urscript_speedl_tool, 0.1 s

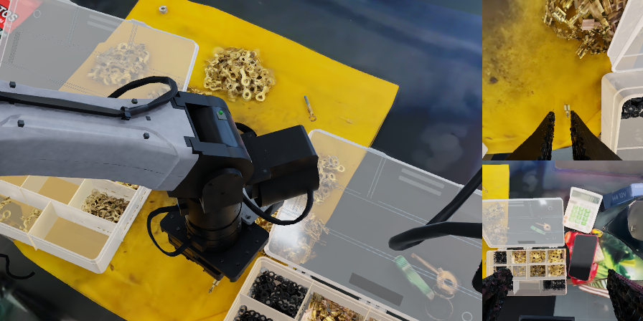R 234 433 166, 24 88 41, 86 0 -51, 94. L -34 700 298, -1 100 0, 79 1 -61, 18. Camera 739, -1 85 53, 100 1 0

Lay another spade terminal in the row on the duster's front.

speedl(in_tool([0.000, 0.000, 0.000, 0.00, 0.00, 0.00]), a=5) # right
rq_move(0) # right
speedl(in_tool([0.131, -0.050, 0.008, 0.07, -0.02, -0.44]), a=5) # left
rq_move(206) # left
